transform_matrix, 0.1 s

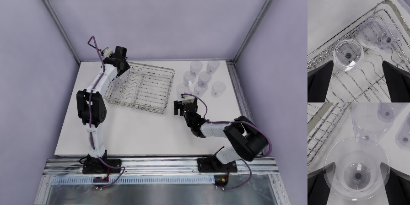R 336 -146 77, 93 13 -33, 15 -99 4, 80. L 519 242 161, 61 37 -71, 62 -77 14, 85. Camera -163 16 948, 51 1 -86, -1 -100 -2
right matrix: 0.321 0.155 0.934 0.336 0.090 -0.987 0.133 -0.146 0.943 0.042 -0.330 0.077; gripper: 0.080
left matrix: 0.493 0.623 0.607 0.519 0.524 -0.770 0.365 0.242 0.695 0.138 -0.706 0.161; gripper: 0.085

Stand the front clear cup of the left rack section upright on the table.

right matrix: 0.285 0.138 0.948 0.337 0.043 -0.990 0.131 -0.152 0.957 0.004 -0.288 0.078; gripper: 0.061
left matrix: 0.515 0.640 0.570 0.516 0.483 -0.766 0.424 0.255 0.708 0.057 -0.704 0.138; gripper: 0.084
